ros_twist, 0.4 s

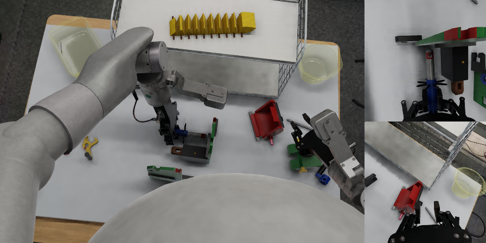R 416 -191 130, 74 42 -52, 60 -76 24, 24. L 400 86 31, -26 -25 -93, -96 3 26, 16. Camera 96 34 1021, 32 4 -95, 11 -99 0

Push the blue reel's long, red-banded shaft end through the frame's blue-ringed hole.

right_twist: {linear: {x: -0.053, y: 0.126, z: -0.046}, angular: {x: -0.18, y: -0.13, z: 0.37}}
right_gripper: {position: 0.000}
left_twist: {linear: {x: 0.000, y: 0.001, z: 0.001}, angular: {x: 0.01, y: 0.00, z: -0.01}}
left_gripper: {position: 0.000}
